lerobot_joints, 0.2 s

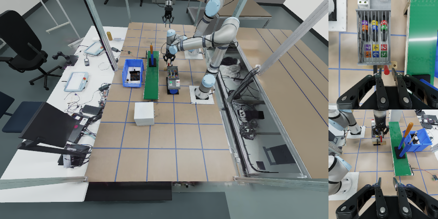R joints 56 -105 103 -73 -66 -125, 395 -345 352, 2 47 -88, 100 -3 0, 40. L joints -116 -95 -112 -65 95 240, 375 63 170, 0 9 -100, 100 5 0, 36. Camera 461 1142 1032, -4 -49 -87, -100 0 5
{"right_j1.pos": 56.3, "right_j2.pos": -104.9, "right_j3.pos": 103.1, "right_j4.pos": -73.0, "right_j5.pos": -66.4, "right_j6.pos": -124.9, "right_grip.pos": 45, "left_j1.pos": -116.3, "left_j2.pos": -94.6, "left_j3.pos": -112.1, "left_j4.pos": -65.3, "left_j5.pos": 95.0, "left_j6.pos": 240.2, "left_grip.pos": 40}

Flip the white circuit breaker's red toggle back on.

{"right_j1.pos": 56.3, "right_j2.pos": -104.9, "right_j3.pos": 103.1, "right_j4.pos": -73.0, "right_j5.pos": -66.4, "right_j6.pos": -124.9, "right_grip.pos": 45, "left_j1.pos": -116.5, "left_j2.pos": -92.4, "left_j3.pos": -109.4, "left_j4.pos": -70.1, "left_j5.pos": 95.6, "left_j6.pos": 237.3, "left_grip.pos": 68}
